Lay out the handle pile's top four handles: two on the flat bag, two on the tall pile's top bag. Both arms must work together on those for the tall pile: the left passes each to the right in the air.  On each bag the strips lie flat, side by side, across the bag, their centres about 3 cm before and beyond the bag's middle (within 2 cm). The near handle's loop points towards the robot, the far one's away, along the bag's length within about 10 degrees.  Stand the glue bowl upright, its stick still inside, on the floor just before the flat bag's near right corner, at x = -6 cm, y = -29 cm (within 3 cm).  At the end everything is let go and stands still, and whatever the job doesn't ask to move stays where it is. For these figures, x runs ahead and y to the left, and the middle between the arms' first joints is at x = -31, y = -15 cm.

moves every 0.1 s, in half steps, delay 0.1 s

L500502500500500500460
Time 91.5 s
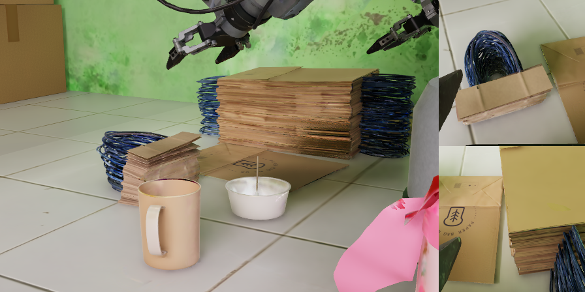C513 R581529570432558544554499584102e706455494 L488529511448558563577498564102e585476394

L500502500497502500460
L496516501486514501467e437494473
L491528502477526503486e399492463
L486534498474532506500
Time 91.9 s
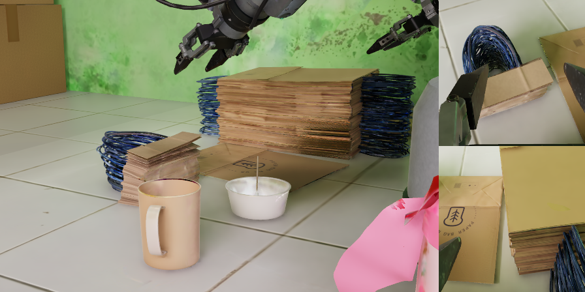C513 R581529570432558544554499584102e706455494 L488532511454563562582504557060e576475391

L491536502474532503500
L487536500477532503500
L487534503478534502500
L486538498478536502500
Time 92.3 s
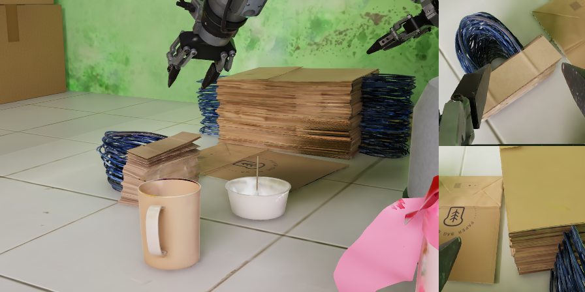C513 R581529570432558544554499584102e706455494 L486540511468573560593513534060e555472387

L486536498481536502500e389466497
L485536497481536502500e394462503
L485536497483538501500
L482534499486538501500
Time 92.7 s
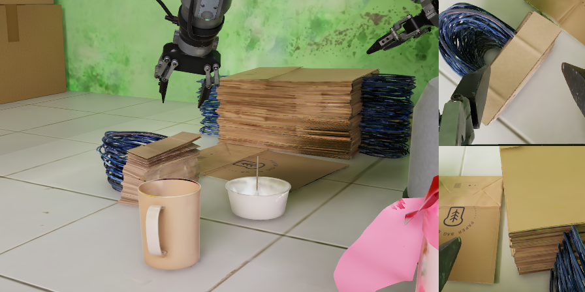C513 R581529570432558544554499584102e706455494 L484546511483580558598517506060e535466388

L476536496486538501500
L476534496487538500500
L473532496490538500500
L473530496492534499500
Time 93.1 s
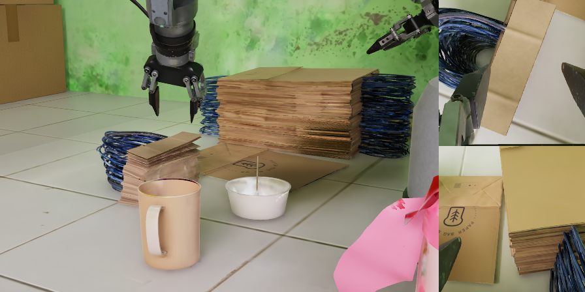C513 R581529570432558544554499584102e706455494 L482552511497584554597516480060e523462392

L475526494493528501500
L478522495496522501500
L490514498497512500500
L492512499499510498500
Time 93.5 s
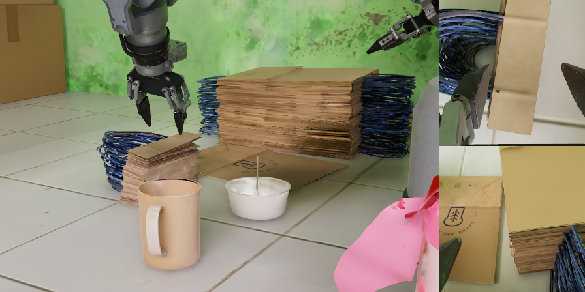C513 R581529570432558544554499584102e706455494 L478557510507586551591515462060e515461399

L494510502499514498500
L489512499499516498500
L490512500499516498500
L489514499499516498500
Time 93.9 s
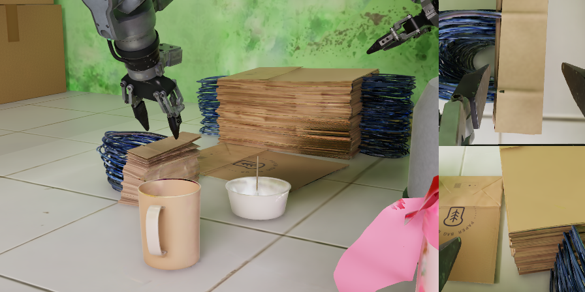C513 R581529570432558544554499584102e706455494 L476559510514586549586514451060e513461403

L494508502499508498500
L496504501
hold
hold
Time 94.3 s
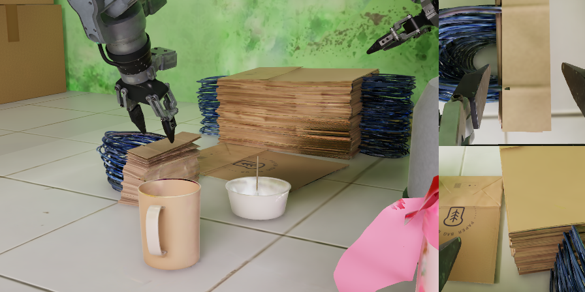C513 R581529570432558544554499584102e706455494 L475560510516586548584513448060e511461405

L501508502
L501514502
L500516500
L497514500
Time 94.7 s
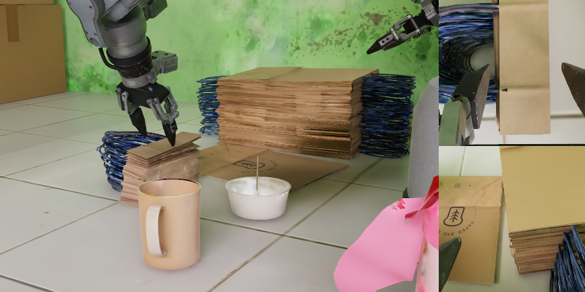C513 R581529570432558544554499584102e706455494 L476561510516586548584513448060e512462406

L497514500502502499500
L498508501
hold
hold
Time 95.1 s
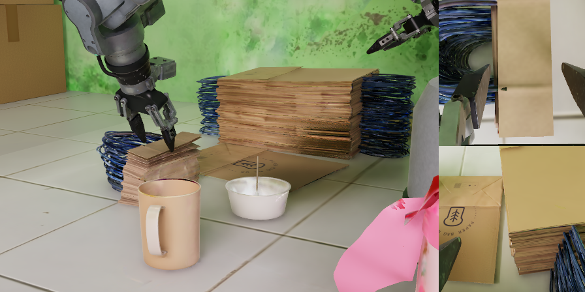C513 R581529570432558544554499584102e706455494 L475564510517586548584513447060e512463407

hold
hold
L501500502500500500476
L501500502500500500476
L500500500500500500483
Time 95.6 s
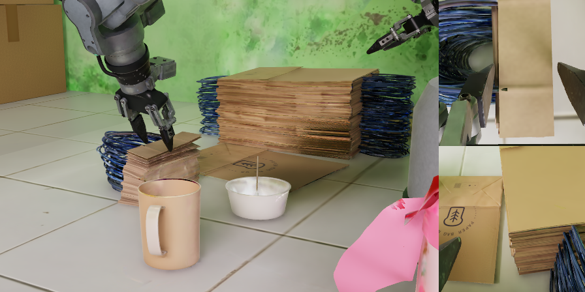C513 R581529570432558544554499584102e706455494 L475564510517586548584513447048e512462407

L500500500500500500493
L500500500500500500493
L500500500500500500493
L515468490
L531436481
L522450485
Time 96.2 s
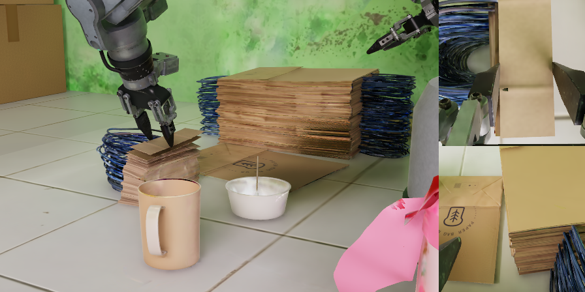C513 R581529570432558544554499584102e706455494 L478558508517586548584512448043e512461405

L512482498
L506500498
L502502496
hold
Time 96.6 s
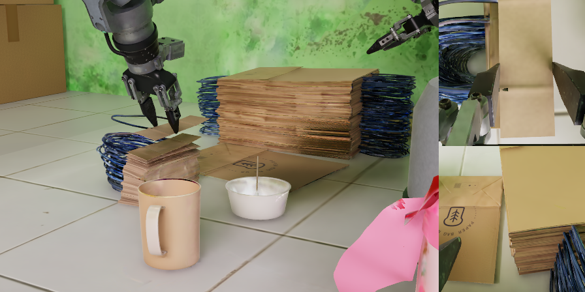C513 R581529570432558544554499584102e706455494 L479555508517586548584513447043e512459401

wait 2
L512498521
L525496544497500500490
L540490568499504498490
L538488572
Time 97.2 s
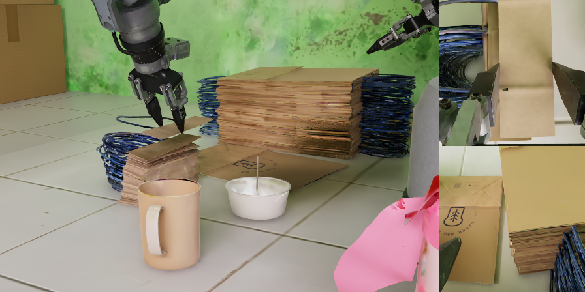C513 R581529570432558544554499584102e706455494 L483555514518587547584511447043e512461405

L534488570499504498490
L537490568
L535488572499502498490
L536490566499504498490
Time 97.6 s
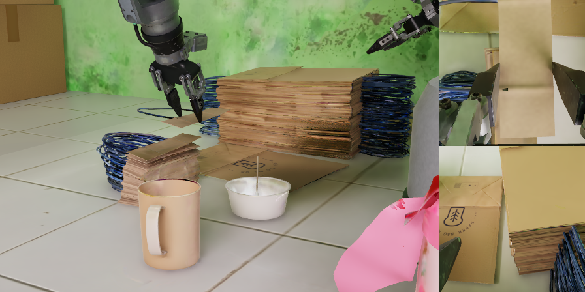C513 R581529570432558544554499584102e706455494 L490554527520587545583509445043e511465414

L535490569499504498490
L533494566
L535500569497504500490
L534504568496504498490
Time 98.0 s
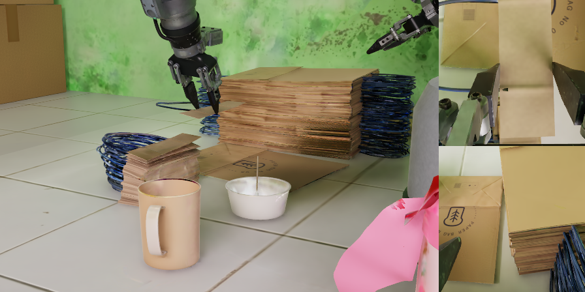C513 R581529570432558544554499584102e706455494 L497553539522587543582508444043e511468423

L531514565
L529524559496502498490
L525544547496504498490
L519554539497504497490
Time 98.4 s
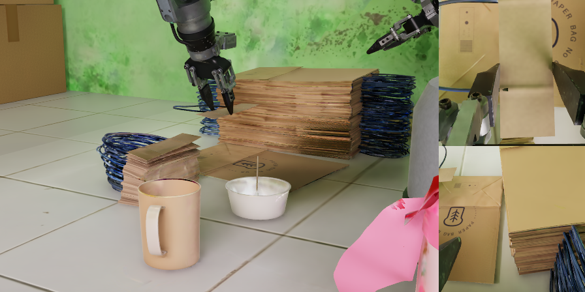C513 R581529570432558544554499584102e706455494 L504556551524588541581505442043e513471436

L506570521
L502574512496502498490
L500546503
L498538507
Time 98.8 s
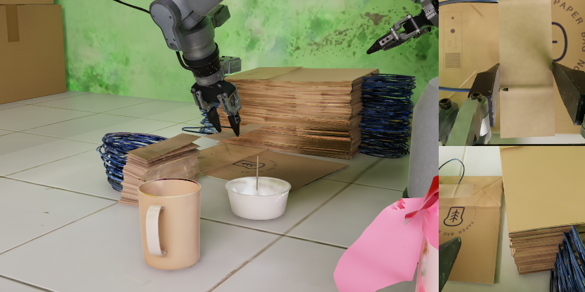C513 R581529570432558544554499584102e706455494 L507570555527588538580501440043e516473447

L498540514
L506544513497502500490
L502526506
L500518510
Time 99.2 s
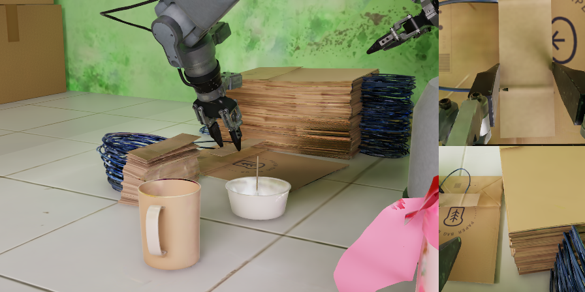C513 R581529570432558544554499584102e706455494 L507576557528588538580501439043e517474452

L500518513
L506518513
L502514512
L500512510
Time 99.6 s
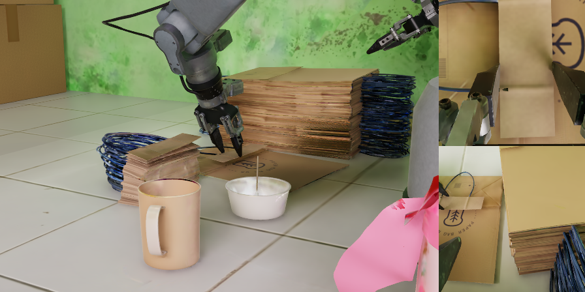C513 R581529570432558544554499584102e706455494 L508580559528589537580501439043e519474456

L502510512500502500490
L502512512
L502512512
L501508507
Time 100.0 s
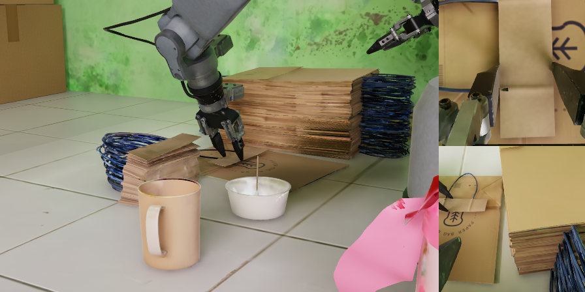C513 R581529570432558544554499584102e706455494 L509582560528588537579500439043e520474459

L498502504e491492508
L497498503e488492504
L493498501
L494498502
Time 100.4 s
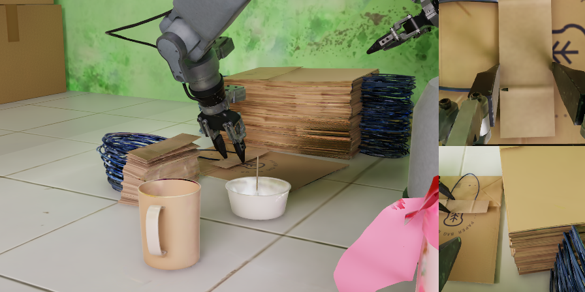C513 R581529570432558544554499584102e706455494 L509583561528588537579500439043e519473460

L495498504
hold
hold
hold
